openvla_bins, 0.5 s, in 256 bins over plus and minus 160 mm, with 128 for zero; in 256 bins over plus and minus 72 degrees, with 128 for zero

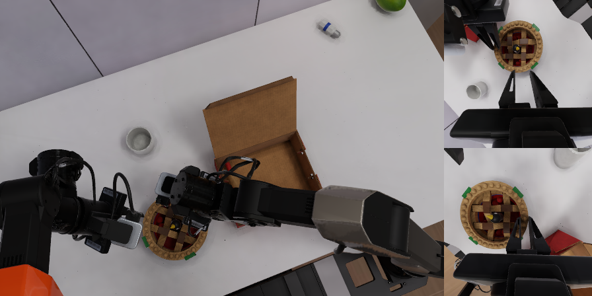R -73 107 786, -49 7 87, 31 -92 25, 15. L -165 145 717, 51 26 82, -30 95 -12, 28. Camera 843, 0 -26 -97

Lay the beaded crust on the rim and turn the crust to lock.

128 129 130 128 128 128 0 138 138 145 116 127 128 76
